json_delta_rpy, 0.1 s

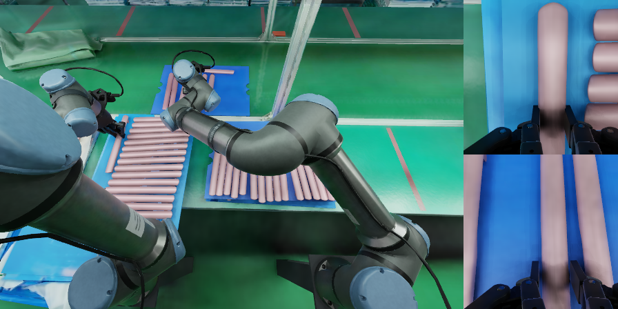R 782 197 19, 48 0 -88, -1 -100 0, 32. L 506 507 66, 9 0 -100, 0 -100 0, 25. Camera 77 9 733, 46 2 -89, 3 -100 -1

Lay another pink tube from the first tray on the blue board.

{"right": {"position": {"x": 0.1, "y": 0.1, "z": 7.4}}, "left": {"grip": 0.00}}
